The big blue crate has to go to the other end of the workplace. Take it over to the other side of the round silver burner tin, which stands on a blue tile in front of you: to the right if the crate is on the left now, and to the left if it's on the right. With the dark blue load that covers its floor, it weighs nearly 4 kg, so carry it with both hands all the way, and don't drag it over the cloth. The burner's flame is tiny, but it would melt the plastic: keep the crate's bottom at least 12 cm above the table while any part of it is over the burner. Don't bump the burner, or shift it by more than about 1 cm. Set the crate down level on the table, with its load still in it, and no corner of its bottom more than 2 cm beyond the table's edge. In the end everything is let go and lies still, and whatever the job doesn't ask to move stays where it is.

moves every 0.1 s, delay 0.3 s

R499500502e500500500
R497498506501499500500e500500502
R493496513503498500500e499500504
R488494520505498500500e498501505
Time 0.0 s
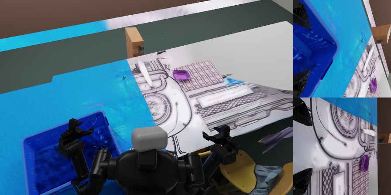C556 R624804388472558576594499535092e584798290 L401805397531559575592502460093e425795285

R483492526506497500500e498501507
R478488531507496500500e498501509
R473485536509495501500e498501511
R468482539510495502500e497501512
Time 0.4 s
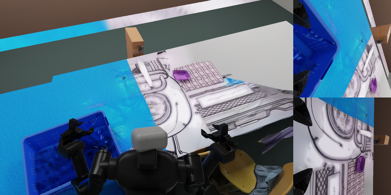C556 R621802394470554579593497537092e584798292 L401805397531559575592502460093e425795285

R463479542511495502500e496501513
R457474544512494503500e496500515
R451470545513494504500e496500516
R447466544513495505500e495500517
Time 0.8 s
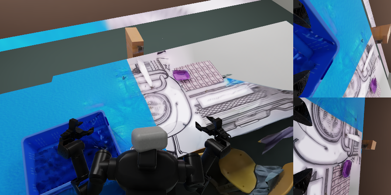C556 R609795409465543583591494542092e583799296 L401805397531559575592502460093e425795285

R441463542513494507500e495499518
R437459539513494508500e495499519
R434456535512494509500e494498519
R430453530512494511500e493498520
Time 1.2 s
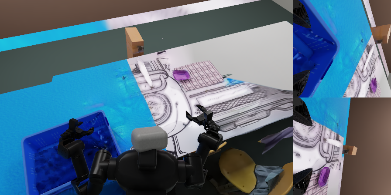C556 R589782427457524587588491546092e581799302 L401805397531559575592502460093e425795285

R427452525511494512500e493497520
R425454519509493513500e493497520
R424454514507493513500e493496521
R424456508505494514500e493495521
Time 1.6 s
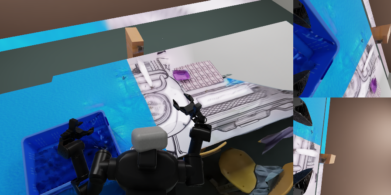C556 R562763440449501586586496551092e579798310 L401805397531559575592502460093e425795285

R424459502503493514500e492495520
R424466497499492514500e492494520
R425471493497493514500e492494520
R425478488495492512500e492493518
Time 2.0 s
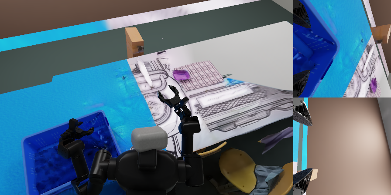C556 R532744445444483581581509558092e576796317 L401805397531559575592502460093e425795285

R425487483492491510500e492493518
R427493479490492508500e492492518
R428502475488492506500e492492517
R430511472486492504500e493492516
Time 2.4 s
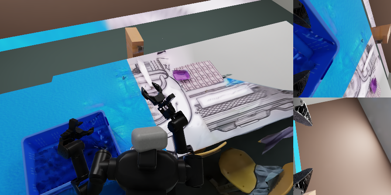C556 R503734441441477577572528564092e573794325 L401805397531559575592502460093e425795285

R433520468484492501500e493492516
R437527463484492498500e493492515
R442534460484493495500e493492514
R447542457483493492500e494492513
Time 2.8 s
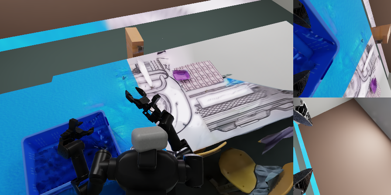C556 R475736430435487575562547563092e570791331 L401805397531559575592502460093e425795285

R454546454483493490500e494492513
R463549454484495488500e495492512
R470553453486495486500e495492511
R478555452487495484500e496493510
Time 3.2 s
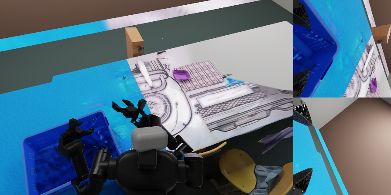C556 R454752413428511568561557555092e567788336 L401805397531559575592502460093e425795285

R487555453487495483500e496493509
R494553455489496483500e496493509
R501551459491497482500e497493508
R506548461491497482500e497494507
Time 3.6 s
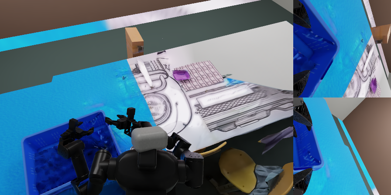C556 R444774394430541558570554547092e565785340 L401805397531559575592502460093e425795285

R510543465492497483500e497494506
R514538470494497484500e498495506
R516533474496498485500e499496505
R515528478497498487500e499496504
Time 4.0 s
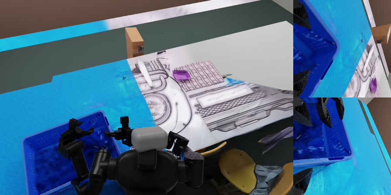C556 R446795377441565548581541543092e564782343 L401805397531559575592502460093e425795285

R513523482497498489500e499497504
R512518487498499491500e499497503
R509512491498500494500e500498502
R505507494499500496500e500499501
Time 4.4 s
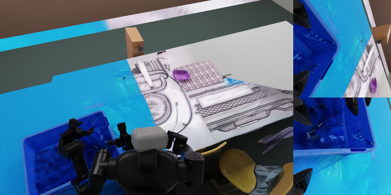C556 R452808367455579542586526544092e563781345 L401805397531559575592502460093e425795285

R502503499e500499501
hold
hold
hold
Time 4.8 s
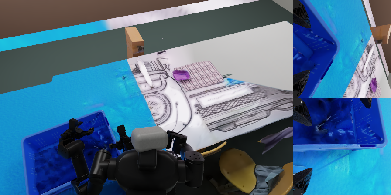C556 R456812363461583540588520544092e563780346 L401805397531559575592502460093e425795285

hold
L496501500500499501500e499500499
L484506499499497504500e498499498
L466511497498493509500e496498496
L448516494497489513500e493496493
L433518489495487518500e491494491
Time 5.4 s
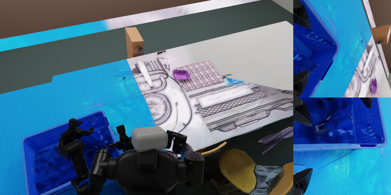C556 R456812363461583541588520544092e563780346 L400806397530559575592504461093e424795285

L418517482494485522500e489493490
L408513476494484526500e488492488
L399507467492484529500e487490487
L394497460491485533500e485488487
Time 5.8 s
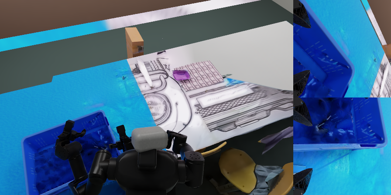C556 R456813363461583541588520544092e563780346 L376812393503567574594523476093e422793282

L391484455490486537500e484486486
L396473450488488539500e483485485
L403460450487491541500e483483485
L414450454486494542500e482482485
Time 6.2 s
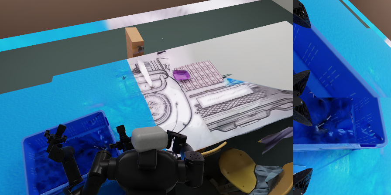C556 R456813363461583541588520544092e563780346 L334811379456565562578562491093e417789277

L427443461484498542500e482480486
L441441470481502541500e482479487
L455443480480506540500e482478488
L468451491478510538500e482477489
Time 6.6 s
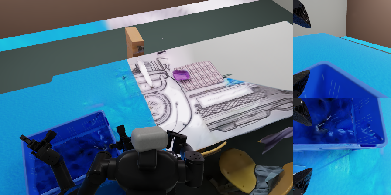C556 R456813363461583541588520544092e563780346 L296792360418534545529594481093e410782271

L480465498476512534500e483477491
L488479504475515529500e484477492
L495494506473517524500e484476494
L498508503473517519500e485476495
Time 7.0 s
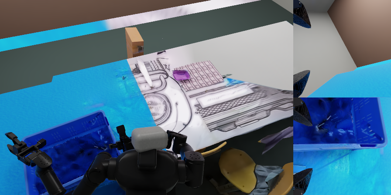C556 R456813363461583541588520544092e563780346 L280769354414498551471583453093e403774266

L501521500473518515500e485476497
L502532493473518510500e486477498
L502538485474516506500e487478499
L502540477475514502500e488479500
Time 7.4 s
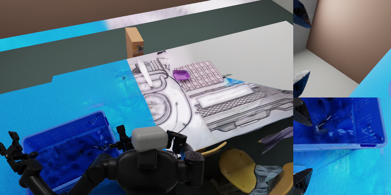C556 R456813363461583541588520544092e563780346 L280768357432496574433546441093e397764264

L503540472477512499500e489481501
L503536468479510497500e490482502
L504533465481509495500e491484503
L504527465484507494500e492485504
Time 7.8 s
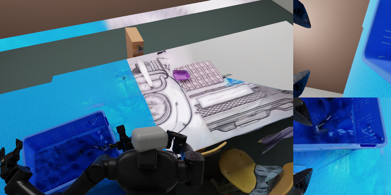C556 R456813363461583541588520544092e563780346 L283785352452523585417520448093e392756263

L504521467487504493500e494487503
L504517471489503494500e495490503
L503512476491503495500e496492503
L503508483494502496500e497494502
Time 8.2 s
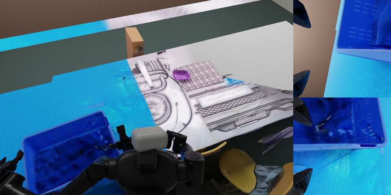C556 R456813363461583541588520544092e563780346 L286799338466548581412514454093e389750264

L501503491497500498500e499496500
L500501496e500498499
hold
hold
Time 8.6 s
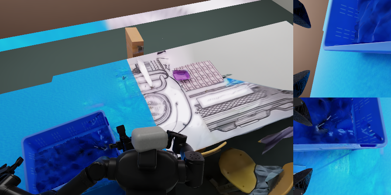C556 R456813363461583541588520544092e563780346 L288804329472559576412516456093e387747265

hold
hold
R499504501500500501460 L501506500498500499460
R498509502500500501460 L503512500497501499460
R499513502500500499464e504492508 L503515500496501498464
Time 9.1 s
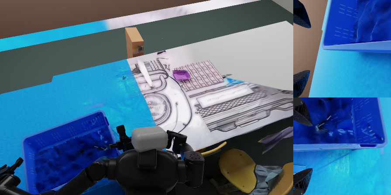C556 R456813363461583541588520544092e563780346 L288804329472559576412516456093e387747265

R499513502500500499480e503489511 L503516500496501498481
R500512504501500499494 L504515501496501498495
R500513504 L504515500496501498500
R499512503 L504516500496501498500
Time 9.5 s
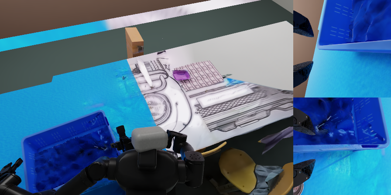C556 R454816364460583540587521544054e563779347 L289808329474563573412516455055e387747267

R499511502e502493506 L503514500496501498500
R498511502e501492508 L503514500496500498500
R499511504 L503514500496500498500
R498512503 L504515500496501498500
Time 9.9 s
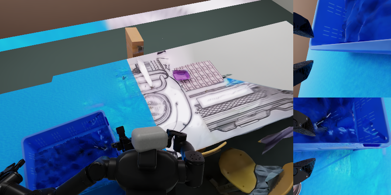C556 R453820365461583540588521543051e564778348 L290814329477567570412515456052e386747269

R497511502 L504515501496501498500
R498512501 L504516500496501498500
R498512501e500498502 L503516500496501498500
R498512502e500497502 L504515500496501498500
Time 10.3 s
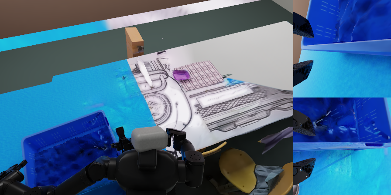C556 R452824366461583541588520544051e563776350 L291819329479572566412516455052e385747272

R498510503 L503513501497501498500
R498510503501500501500 L503513500496501498500
R498511502 L503514500496500498500
R499514501 L504514501496501498500
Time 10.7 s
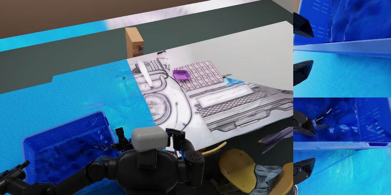C556 R451829367461583540588520544051e563776350 L293825329482576563412516456052e383748276

R499513502 L503515499496501498500
R498510501 L503513500497501499500
R498509501 L503512500497500499500
R498508501 L502511500497500499500
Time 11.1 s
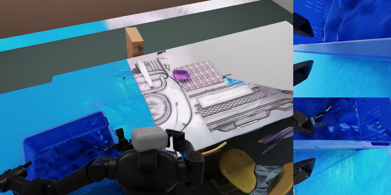C556 R450833368460582541587521544051e562777349 L294831329485579559412516456052e382748280

R499508501 L502509500497500499500
R499507501 L502508501498501499500
R499507501 L501508500498501499500
R499504500 L501505500
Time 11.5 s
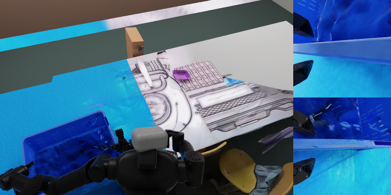C556 R449837368460582541587521544051e561777348 L295835329486582556412515455052e382749284

R500502499500500500460 L501502500499500499460
R500501499500500500460 L500500500499500500460
R500501500500500500460 L500500500500500500460
R500500500500500500476 L500500500500500500476
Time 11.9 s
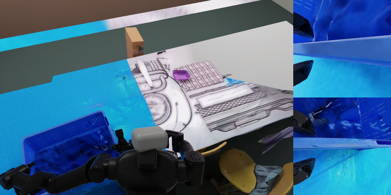C556 R449839369460582541587521544047e561778348 L296838329488583554412516456048e382750288

R500500500500500500489 L500501499500500500490
hold
hold
hold
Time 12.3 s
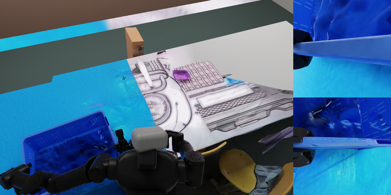C556 R449839369460582541588520544005e561778348 L295838329487583554412515455006e381750288

R499498499 L501499500
R499497499 L502498500
R499495499 L502496500
R498494499 L501495501
R497493499 L500494503
R496491499 L499492505
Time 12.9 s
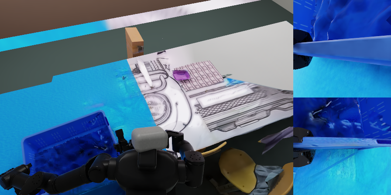C556 R449839369461582541588520544004e561778348 L296838328487584553412515455006e382750287

R496490499 L498491506
R495489499 L497490508
R495487501 L497489509
R495486502 L497488510
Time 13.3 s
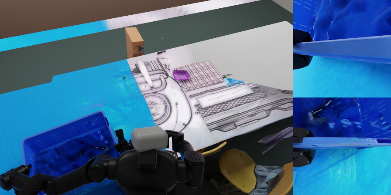C556 R450839369462583541588519543004e561778348 L297838326488585552412516455006e382749284

R494485503 L496488511
R494484505 L496488511
R494482506 L496487512503501501496
R494481507502500503496 L496486512503501501496
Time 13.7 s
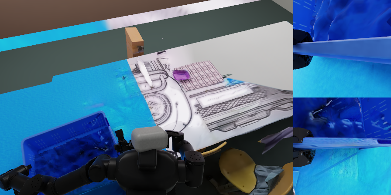C556 R451839367462584540588519544004e561777348 L297837326488585551412516454005e382748283

R493481507502500503496 L496486512503501502496
R493481507502501503496 L496486513502501502496
R493482507502501503496 L496488512502501502496
R493484506502501503496 L496490511502501502496
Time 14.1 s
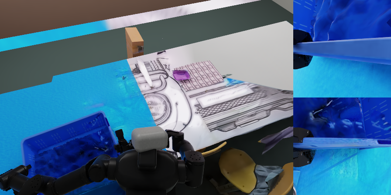C556 R451838367462584539588519544004e561777349 L297835325489585552413516454005e382748282

R492484506502500503496 L495491511503501502497
R492484506502500503496 L496492510503501501496
R492485506502501503496 L496492510502501502497
R494488504 L496491511502501502497
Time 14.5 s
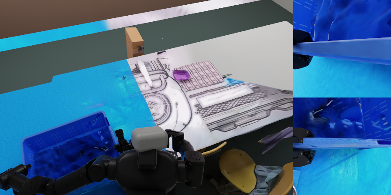C556 R451837367462584539588519544004e561777349 L297834326489585551412516454005e382747281

R495492502 L497492510
R496495500 L499497505
R497496499 L500498503
R497497499 L500499502
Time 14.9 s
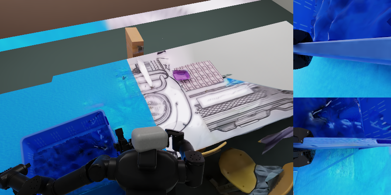C556 R450834369462583541588519543004e561777349 L296833327488584553412515455006e382747281

R497497500
R497497500
R497497499
R497498499
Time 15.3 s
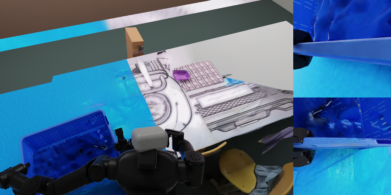C556 R450834369461582541588520543004e561776349 L296832328488584553412515455006e382747282

R497498499
R498498499
R498498499
R498499499
R498499499
R498499499
R498499499
R498499499
R498497499 L500499501
R498496500 L500497501
R498495500 L501495502
R498494500 L501494502
R498493501 L501494502
R498492501 L501493502
R498491501 L501491503
R498490502 L501489504
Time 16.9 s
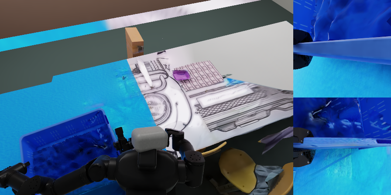C556 R450832370461582541588520543004e561776350 L296830329487584553412515455006e381746281

R498488503499499501496 L501487504
R498487503 L501486505500500501496
R498491502 L501490504
R498491502 L502490504
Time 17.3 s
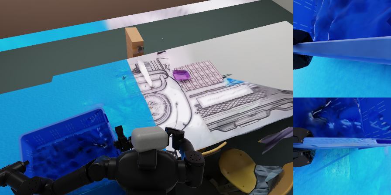C556 R450829371461582541588520543004e561774351 L296826331487584553412515455006e381744280

R498489502e502490508 L502489503
R498488502e502489509 L502488504
R498488503 L501486506
R498488503500499502496 L501485506
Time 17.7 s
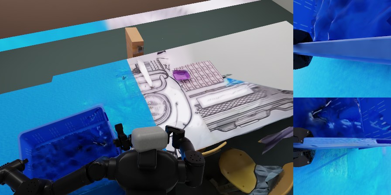C556 R450825373461583541588521543004e561773353 L296822332486584552412514455006e381742278

R498489503 L502486506
R498488504 L502485508
R498488504e501488509 L502485508
R499488503e501486509 L502486507500501501496
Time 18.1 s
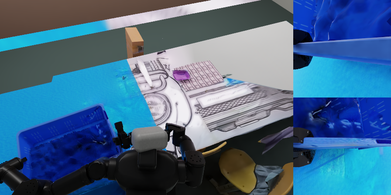C556 R450821375460582541588521543004e561769355 L296817333486584552412514455006e381740277

R499488504 L502485508
R498488503 L502485507
R500500500500500500496 L500500500
R500500500 L500500500
